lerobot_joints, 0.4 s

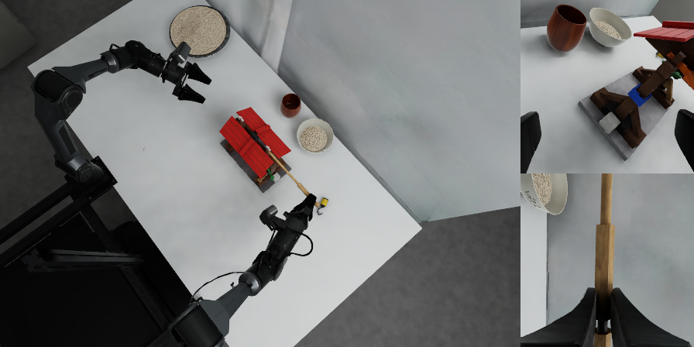R joints 0 99 -46 -26 -38 -71, 473 -237 207, 93 28 -23, 24 0 97, 11. L joints 19 113 -73 -74 64 89, 457 249 170, 46 -78 -43, -63 -63 46, 96. Camera 259 -277 1132, 16 20 -97, 77 -64 0
{"right_j1.pos": 0.2, "right_j2.pos": 98.8, "right_j3.pos": -46.3, "right_j4.pos": -25.8, "right_j5.pos": -37.7, "right_j6.pos": -70.7, "right_grip.pos": 11, "left_j1.pos": 18.5, "left_j2.pos": 113.0, "left_j3.pos": -73.4, "left_j4.pos": -74.4, "left_j5.pos": 63.9, "left_j6.pos": 89.5, "left_grip.pos": 97}

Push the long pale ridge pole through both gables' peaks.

{"right_j1.pos": 2.8, "right_j2.pos": 98.5, "right_j3.pos": -45.7, "right_j4.pos": -21.7, "right_j5.pos": -37.4, "right_j6.pos": -73.2, "right_grip.pos": 0, "left_j1.pos": 18.5, "left_j2.pos": 113.0, "left_j3.pos": -73.4, "left_j4.pos": -74.4, "left_j5.pos": 63.9, "left_j6.pos": 89.5, "left_grip.pos": 97}
